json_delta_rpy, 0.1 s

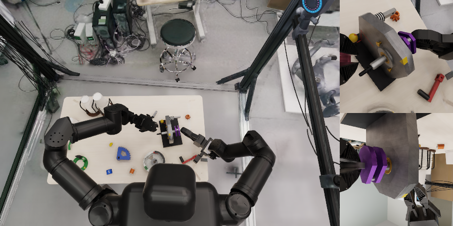R 421 -80 90, 58 81 0, -1 0 100, 10. L 420 89 146, 4 -48 -88, -87 41 -27, 10. Camera 48 -5 1288, 38 0 -93, 0 -100 -1

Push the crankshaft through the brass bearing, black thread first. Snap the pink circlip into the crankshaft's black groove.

{"right": {"position": {"x": -0.5, "y": 2.7, "z": 0.0}, "grip": 0.00}, "left": {"grip": 0.00}}
